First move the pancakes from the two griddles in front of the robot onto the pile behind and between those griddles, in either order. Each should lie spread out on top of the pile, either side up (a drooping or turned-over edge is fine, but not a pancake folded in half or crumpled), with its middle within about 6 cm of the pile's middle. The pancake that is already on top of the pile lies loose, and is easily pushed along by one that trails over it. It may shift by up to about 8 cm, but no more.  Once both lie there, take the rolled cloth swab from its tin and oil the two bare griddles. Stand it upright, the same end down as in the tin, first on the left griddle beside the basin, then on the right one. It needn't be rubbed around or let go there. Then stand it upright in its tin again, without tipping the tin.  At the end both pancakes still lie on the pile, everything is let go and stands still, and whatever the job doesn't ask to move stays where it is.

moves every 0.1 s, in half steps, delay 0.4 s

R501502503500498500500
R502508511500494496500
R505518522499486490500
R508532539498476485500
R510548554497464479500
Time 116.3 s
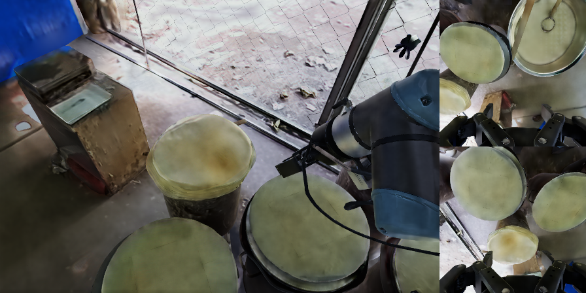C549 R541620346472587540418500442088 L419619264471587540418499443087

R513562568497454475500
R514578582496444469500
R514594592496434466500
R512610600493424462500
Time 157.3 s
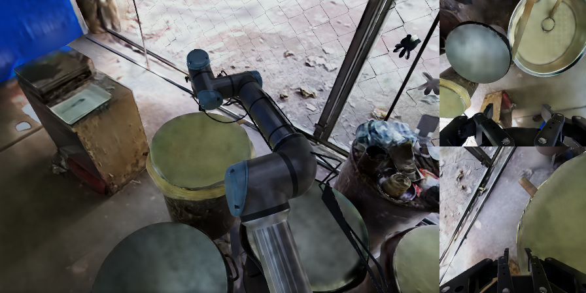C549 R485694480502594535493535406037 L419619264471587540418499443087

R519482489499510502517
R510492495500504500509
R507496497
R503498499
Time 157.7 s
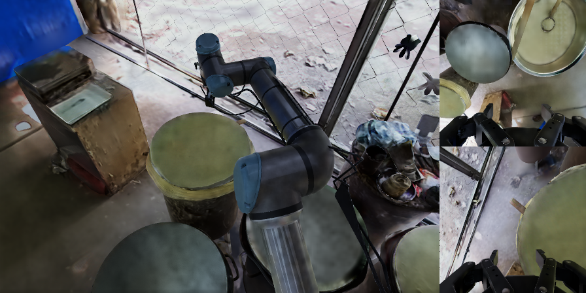C549 R496682475504595531475531408075 L419619264471587540418499443087

hold
hold
hold
hold
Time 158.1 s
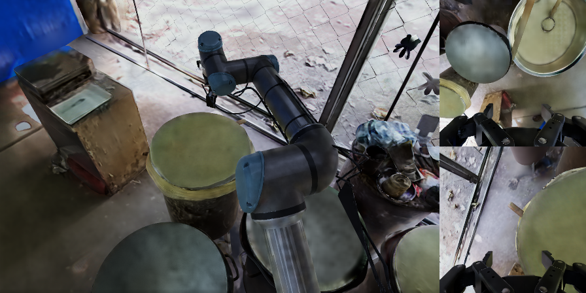C549 R497680473505595530473530409088 L419619264471587540418499443087

R519500503499504502500
R579502510496512502500
R667504517493526503500
R774506514490542505500
R743506511491538503500
R819510491488550507500
R744508486490540505500
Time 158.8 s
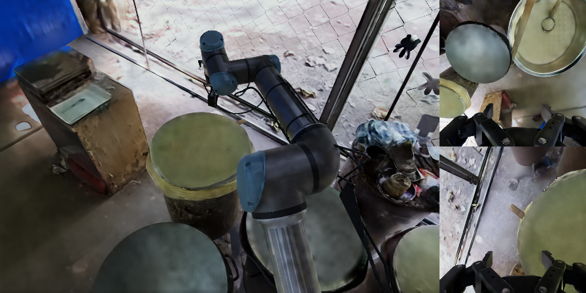C549 R501680474505595530471530409088 L419619264471587540418499443087

R825512456488554507500
R752510459491542506500
R834516417487558509500
R758514428490544508500
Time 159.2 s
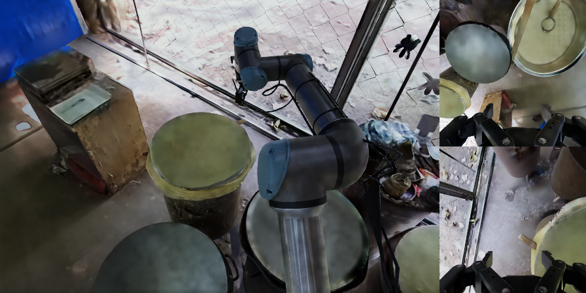C549 R532681476508596525456526414088 L419619264471587540418499443087

R691510439494534506500
R752516396490548508500
R695514414493538507500
R780522349489558510500
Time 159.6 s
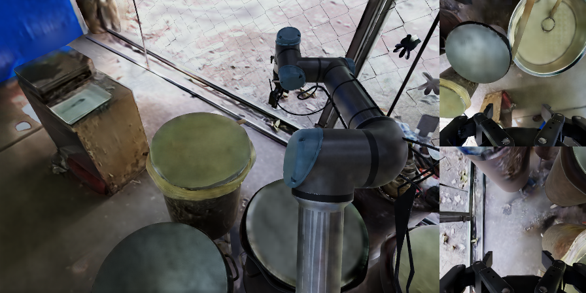C549 R567682471510598519438521424088 L419619264471587540418499443087

R719518374492546509500
R770526312490560512500
R703522350494546510500
R731530294491560513500
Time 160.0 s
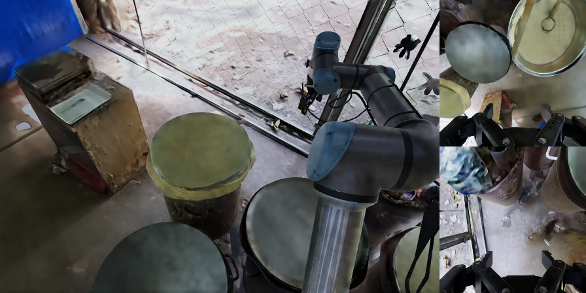C549 R596684460510599514425517436088 L419619264471587540418499443087

R670524338494546510500
R685530293492556512500
R633524341495542508500
R639528306494550510500
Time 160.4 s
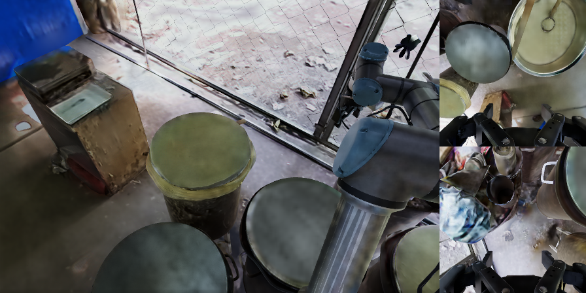C549 R625686442508599508412511453088 L419619264471587540418499443087

R627532294495552511500
R613532297495550511500
R587528330496542509500
R554520383497530508500
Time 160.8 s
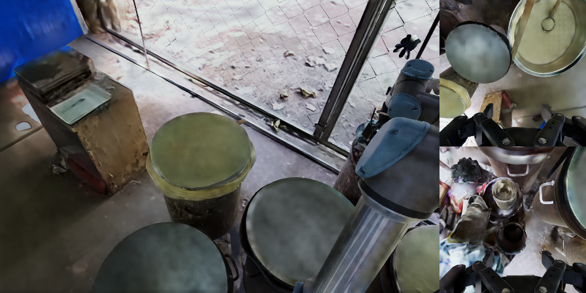C549 R647690420505600503404506472088 L419619264471587540418499443087

R531512430498518506500
R514506464498510503500
R506504483
R501502491
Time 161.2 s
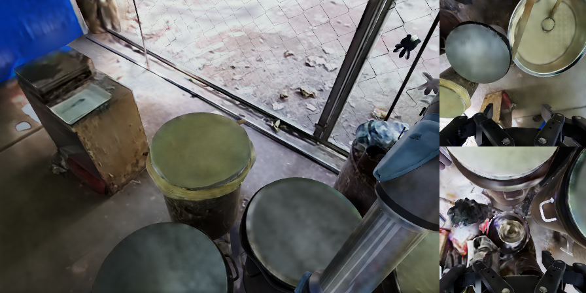C549 R661693397502600501400502492088 L419619264471587540418499443087

R499502494
hold
hold
hold
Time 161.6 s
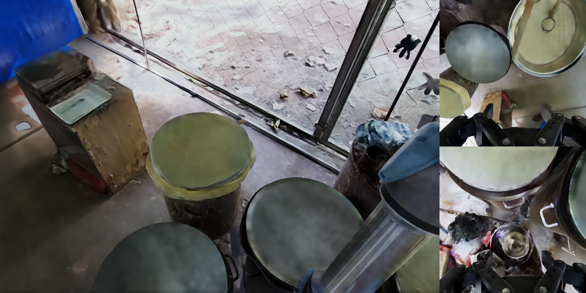C549 R664694391500600500400500497088 L419619264471587540418499443087

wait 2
R500512504
R498522506
R500534507
R499546509
R497550508
R497552508
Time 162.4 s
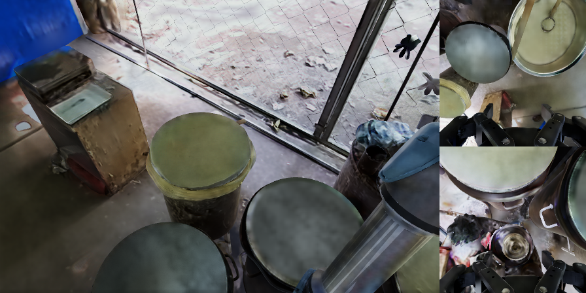C549 R664694390500600499400500498088 L419619264471587540418499443087

R497550508
R498550506
R498552506
R498552503
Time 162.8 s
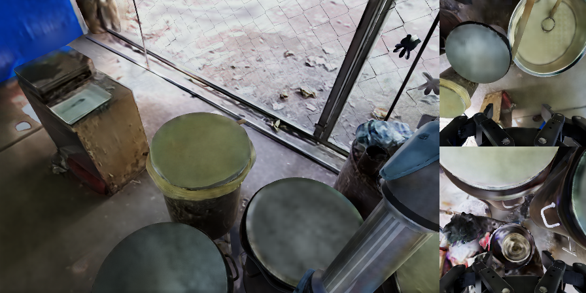C549 R664699391500600500400500498088 L419619264471587540418499443087

R498548503
R499548502
R499550502
R499552502
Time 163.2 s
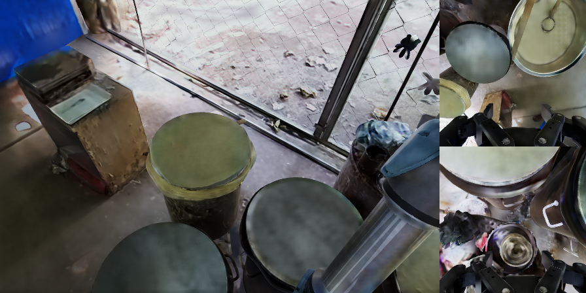C549 R664704391500600500400500498088 L419619264471587540418499443087

R499548502
R499536502500500500460
R499524502500500500460
R499514502500500500460
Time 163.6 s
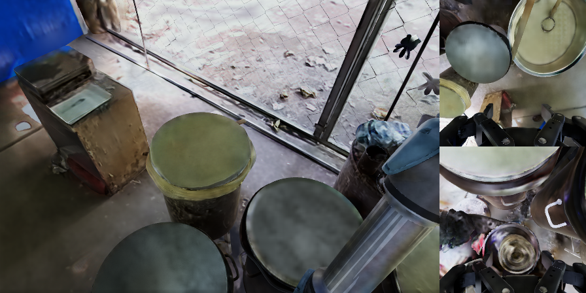C549 R664710391500600500400500498088 L419619264471587540418499443087

R499510502
R497506501500498500460
R497506501500498500460
R497504501500498500460
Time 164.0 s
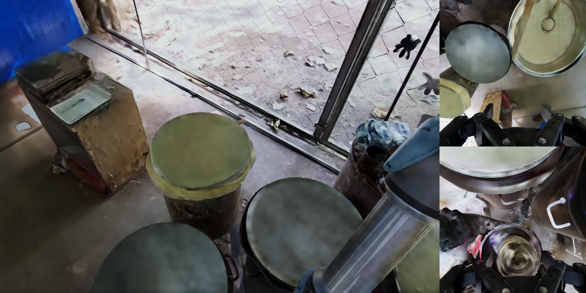C549 R664714392500600500400500498082 L419619264471587540418499443087

R497504501500500500460
R497504501500500500460
hold
hold
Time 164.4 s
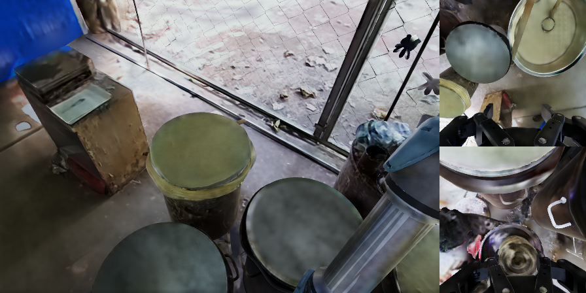C549 R664715392500600500400500498060 L419619264471587540418499443087

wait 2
R498480499
R498458499
R496424500
R496394500
R472372492
R451360483
R420360470
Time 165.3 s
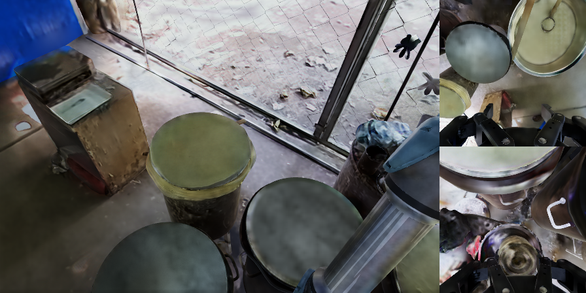C549 R663714391500600499400500498060 L419619264471587540418499443087

R393364460
R408398465
R394406458
R384410454
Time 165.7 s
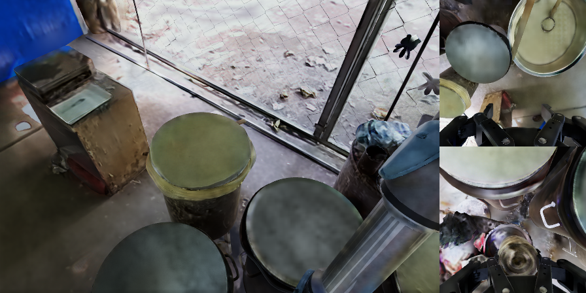C549 R661700390500600499400500498060 L419619264471587540418499443087

R405430463
R432450473
R459470483
R479484491
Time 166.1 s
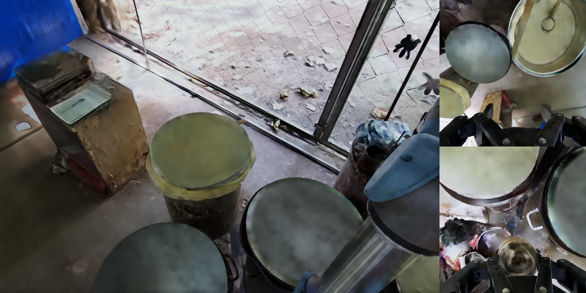C549 R649686386500600500400500498060 L419619264471587540418499443087

R489492495
R496496500
hold
hold
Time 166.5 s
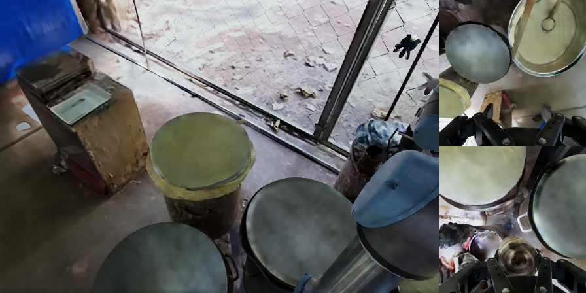C549 R640679382500600500400500498060 L419619264471587540418499443087

R503502502
R503502502
R503502502
R503502502
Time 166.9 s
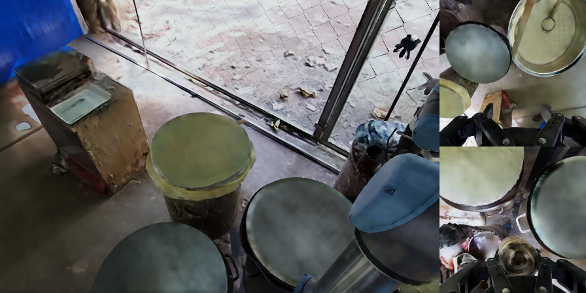C549 R639678382500600500400500498060 L419619264471587540418499443087

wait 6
R492500502
R471504512500496500490
R438508527500490500490
R394514544500484500490
R346522556500476500490
R297528565499470502490
R252532564499464502490
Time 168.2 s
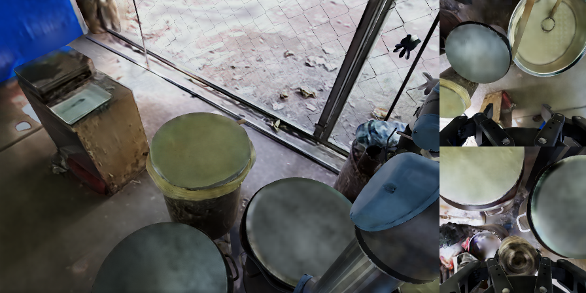C549 R638678382500600500400500497060 L419619264471587540418499443087

R296526548499470502490
R265530540500466500490
R233534524500462500490
R282528515500470500490
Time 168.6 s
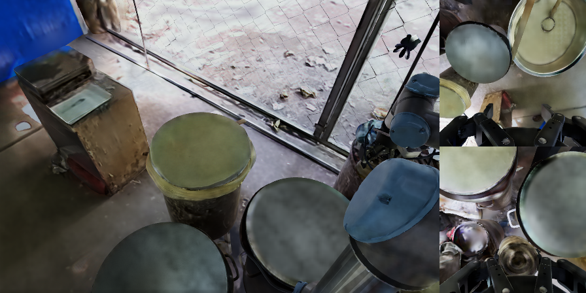C549 R622680389500600500401500488060 L419619264471587540418499443087

R240532498500464500490
R206538473500460500490
R259530472500466500490
R223536446500460500490
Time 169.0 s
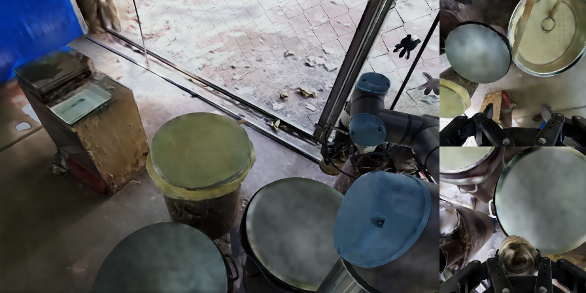C549 R593684395500600500403500474059 L419619264471587540418499443087

R296526452500472500490
R256532425500464500490
R222538389500460500490
R271532401498466499490
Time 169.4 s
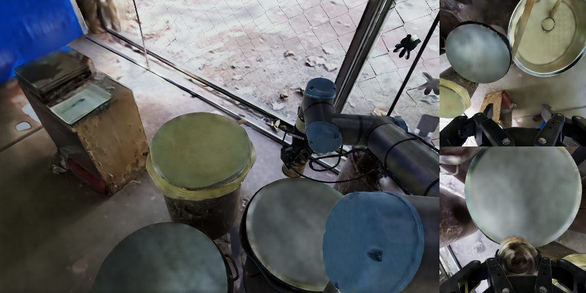C549 R562688394500600500408500460059 L419619264471587540418499443087

R246536366498460499490
R316526394498470499490
R294530358500466500490
R278534324500462500490
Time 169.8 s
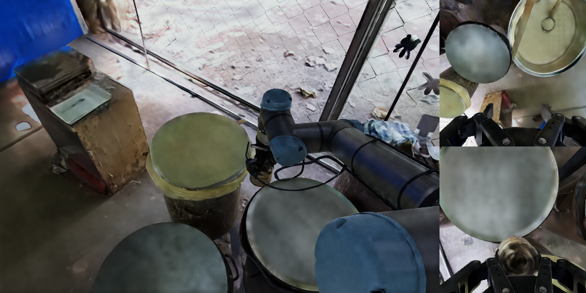C549 R533691386500600501415500447059 L419619264471587540418499443087

R321528350500468500490
R313532321500464500490
R318534298500462500490
R361528335500470500490
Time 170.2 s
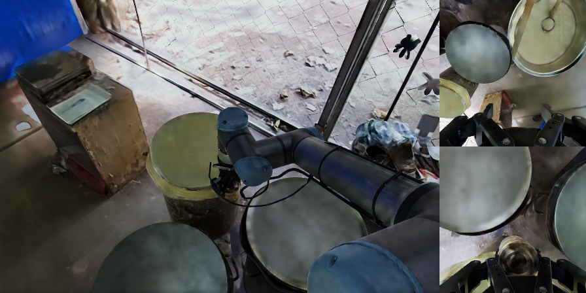C549 R506695372500600500424500435059 L419619264471587540418499443087

R363528317500470500490
R376528311498470499490
R383528304498470499490
R398526311498470499490
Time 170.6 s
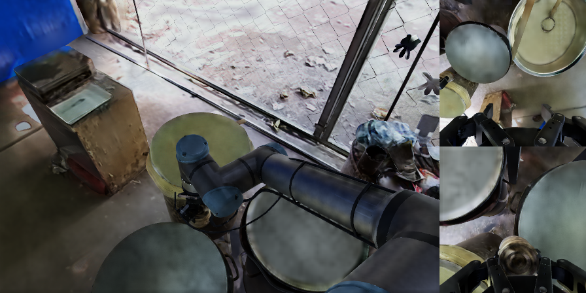C549 R483698351500600500435500424059 L419619264471587540418499443087

R419522337500476500490
R444518376500482500490
R466512416500488500490
R482508450500494500490
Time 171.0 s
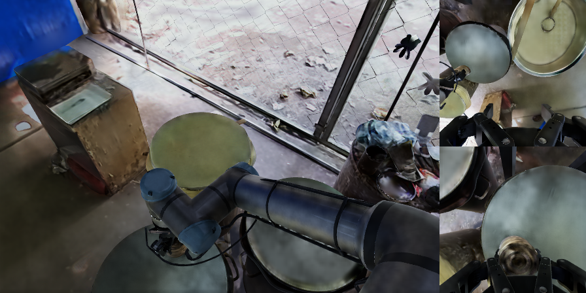C549 R467701329500600500445500417059 L419619264471587540418499443087

R491506473
R497504486
R498502492
R500502496
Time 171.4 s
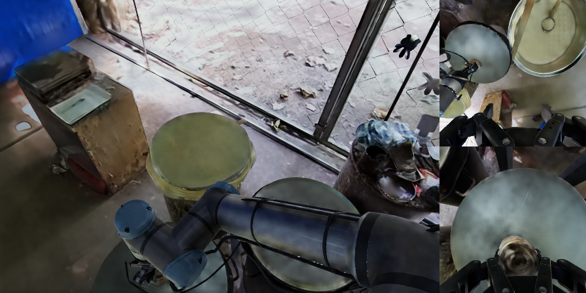C549 R459703313500600500452500412059 L419619264471587540418499443087

R500502496
hold
hold
hold
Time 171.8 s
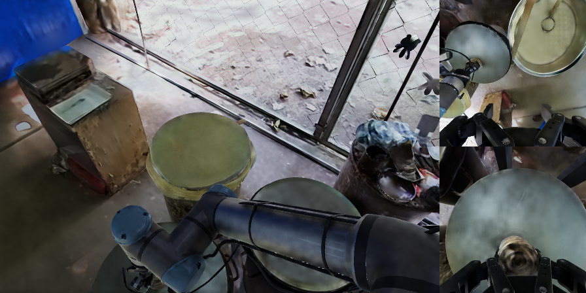C549 R458704311500600500453500412059 L419619264471587540418499443087

hold
hold
R499502502
R499504502
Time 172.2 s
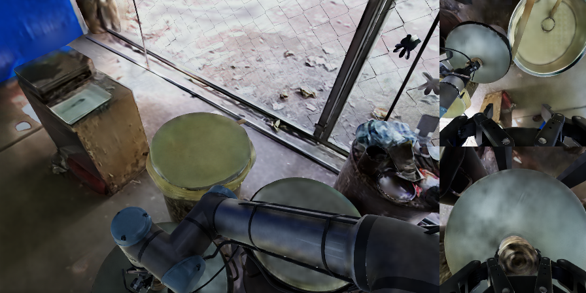C549 R458704310500600500453500412059 L419619264471587540418499443087

R499506502
R500506500500498500490
R502506501
R502506501
R502506501
R500506500
R500508500
R500506500
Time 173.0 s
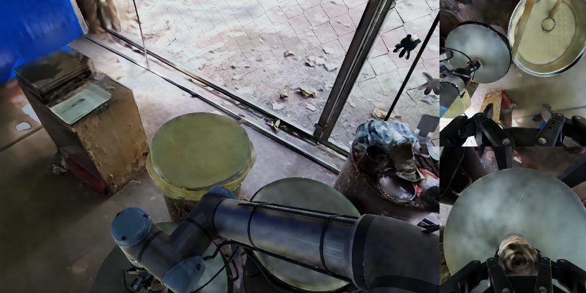C549 R458705310500600500453500412059 L419619264471587540418499443087

R500506500
R500506500
R500508500
R500508500
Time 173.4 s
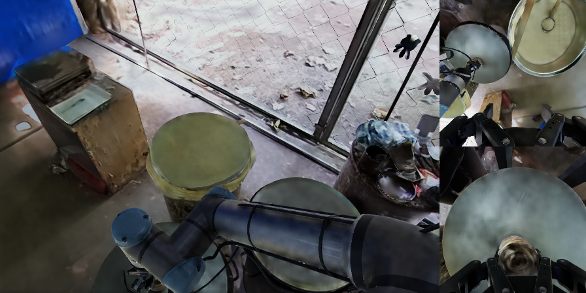C549 R458706310500600500453500411059 L419619264471587540418499443087

R502506501
R502506501
R502506501
R500508500
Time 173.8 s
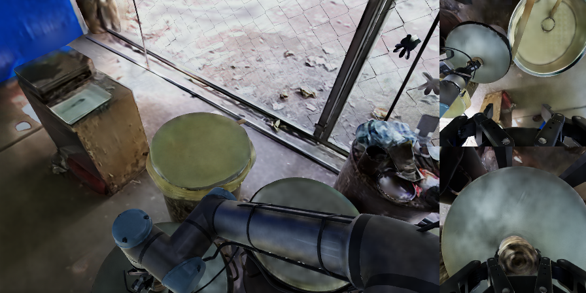C549 R458706310500600500453500411059 L419619264471587540418499443087

R499508502
R499506502
R500506500
R500506500
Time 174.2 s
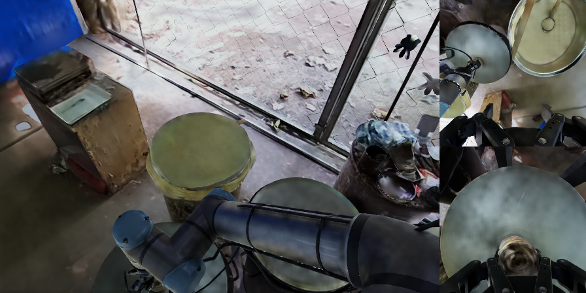C549 R458707310500600500453500411059 L419619264471587540418499443087

R500500500
hold
hold
hold
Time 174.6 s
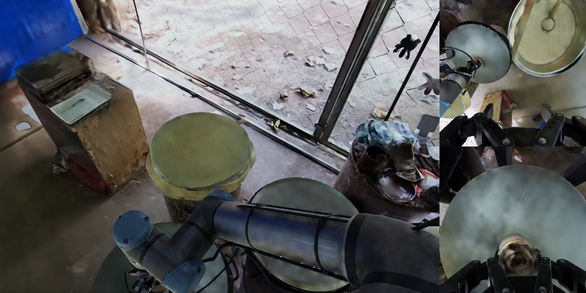C549 R458708311500600500453500411059 L419619264471587540418499443087

R500502500
R500504500
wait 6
R504474500
R506448502
R528412511
R548382521
R546400520
R535428515
R522456510
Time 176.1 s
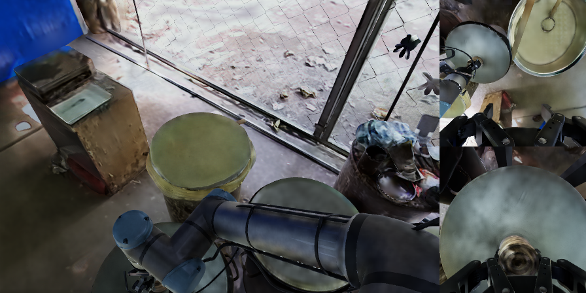C549 R458707310500600500454500411059 L419619264471587540418499443087

R510476506
R505486503
R502490504
R501494503
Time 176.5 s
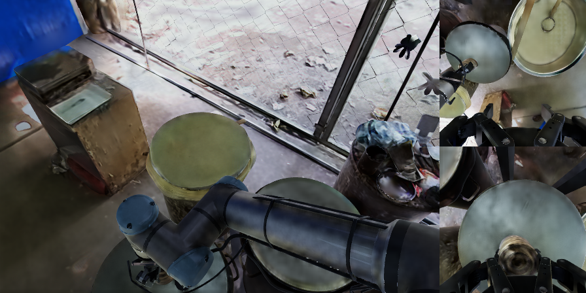C549 R463695312500600500454500411059 L419619264471587540418499443087

R499496502
hold
hold
hold
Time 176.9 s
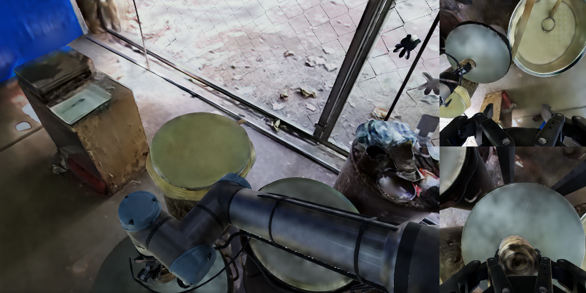C549 R464693313500600500454500411059 L419619264471587540418499443087

hold
R507502507
R526504531500504500490
R554506563500510500490
R593508603500516500490
R634510636500520500490
R675512660500526500490
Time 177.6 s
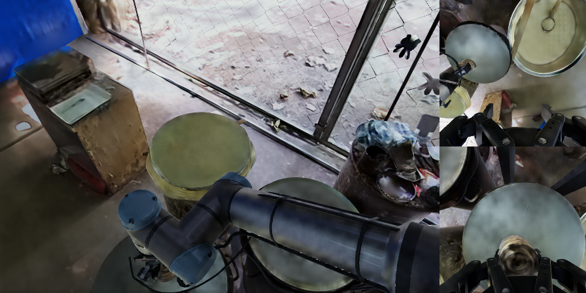C549 R464693313500600500454500411059 L419619264471587540418499443087

R715514673500530500490
R678512633500524500490
R702514629500528500490
R726518619500530500490
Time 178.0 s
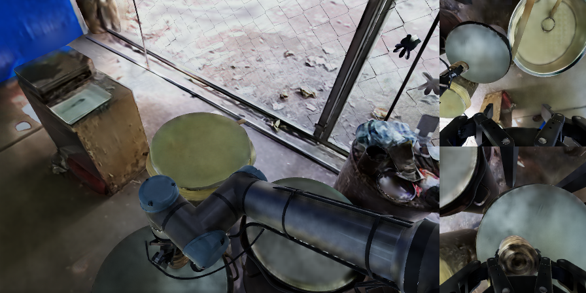C549 R474693324500600500449500414059 L419619264471587540418499443087

R685514590500524500490
R712518584500528500490
R733520571500530500490
R757524558500534500490
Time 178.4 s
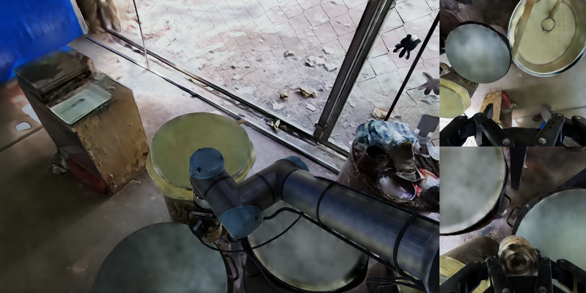C549 R497695343500600500439500421059 L419619264471587540418499443087

R705520539500528500490
R706522523500528500490
R700522507500526500490
R697522496500526500490
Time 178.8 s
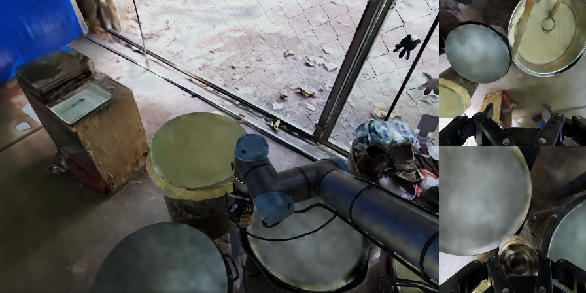C549 R523697354500600500430500428059 L419619264471587540418499443087

R684522487500526500490
R655520481500522500490
R614516481500518500490
R574512485500512500490
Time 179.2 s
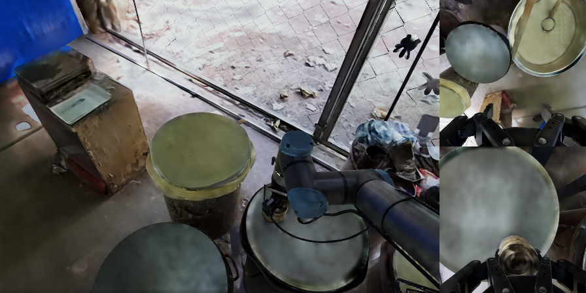C549 R549699358500600500422500437059 L419619264471587540418499443087

R541508491500506500490
R520504494
R509502497
R504502498
